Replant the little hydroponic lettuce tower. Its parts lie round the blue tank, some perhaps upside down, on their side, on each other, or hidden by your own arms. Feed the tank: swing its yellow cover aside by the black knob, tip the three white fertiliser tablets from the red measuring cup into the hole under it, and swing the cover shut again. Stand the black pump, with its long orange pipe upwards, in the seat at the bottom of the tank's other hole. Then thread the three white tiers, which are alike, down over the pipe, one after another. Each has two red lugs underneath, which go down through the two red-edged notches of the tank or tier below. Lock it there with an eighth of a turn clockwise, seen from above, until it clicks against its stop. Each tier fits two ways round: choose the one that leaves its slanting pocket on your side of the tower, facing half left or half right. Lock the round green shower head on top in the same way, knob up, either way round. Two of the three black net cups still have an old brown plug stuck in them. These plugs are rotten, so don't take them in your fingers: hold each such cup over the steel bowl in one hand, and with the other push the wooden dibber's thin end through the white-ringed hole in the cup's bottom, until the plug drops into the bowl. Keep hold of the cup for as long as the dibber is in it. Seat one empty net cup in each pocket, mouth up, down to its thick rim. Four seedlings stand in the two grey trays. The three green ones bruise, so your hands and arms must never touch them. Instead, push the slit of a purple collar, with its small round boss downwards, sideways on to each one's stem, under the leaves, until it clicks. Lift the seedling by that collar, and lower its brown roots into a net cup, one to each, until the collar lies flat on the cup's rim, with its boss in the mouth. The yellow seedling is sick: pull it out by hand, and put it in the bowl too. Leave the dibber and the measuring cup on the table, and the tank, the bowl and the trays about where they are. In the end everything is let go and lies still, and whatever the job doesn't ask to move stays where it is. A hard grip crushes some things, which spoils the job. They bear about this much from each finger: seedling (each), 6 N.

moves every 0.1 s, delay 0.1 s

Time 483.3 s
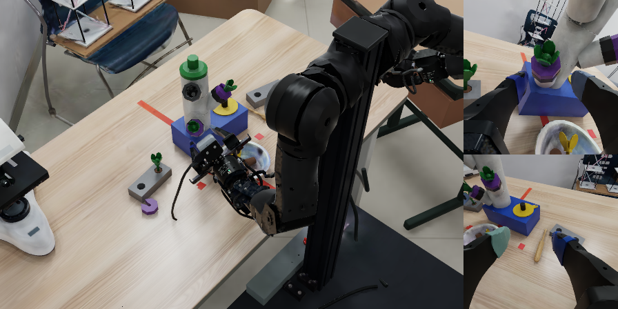C549 R544733521411529536538499593049e632681478 L485748489449494586579457544049e527716407

L503500492
L503501492
L502500494
L502500497
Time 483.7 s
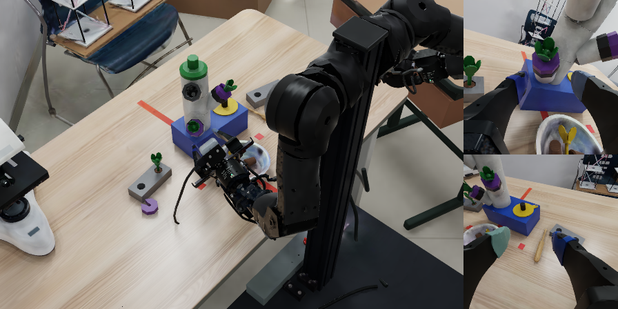C549 R544733521411529536538499593049e632681478 L487748487449494586579457544049e528716405

hold
hold
hold
hold
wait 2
